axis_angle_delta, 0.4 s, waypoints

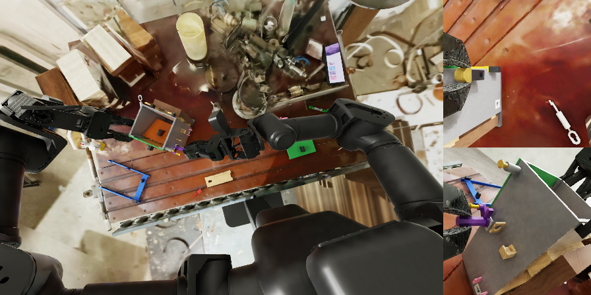R 315 278 138, 14 88 -45, 59 -44 -67, 14. L 426 432 165, -14 -26 -95, 80 -60 5, 20. Camera 288 136 700, 1 1 -100, -25 -97 -1

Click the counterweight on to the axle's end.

right position: 0.0 0.0 0.0; rotation: 0.18 -0.93 0.31 0.2; gripper: 0.0
left position: -0.2 -0.2 0.0; rotation: -0.71 0.65 -0.27 0.4; gripper: 0.0
